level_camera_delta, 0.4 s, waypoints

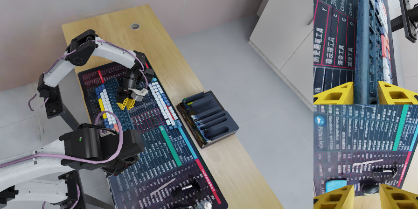R -86 653 173, 25 96 16, 81 -29 51, 26. L -144 826 471, -19 50 -84, -64 -71 -28, 24. Camera 884, 1 86 51, 100 -1 0

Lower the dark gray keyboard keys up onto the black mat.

R500500500500500500501 L503526501504504499512
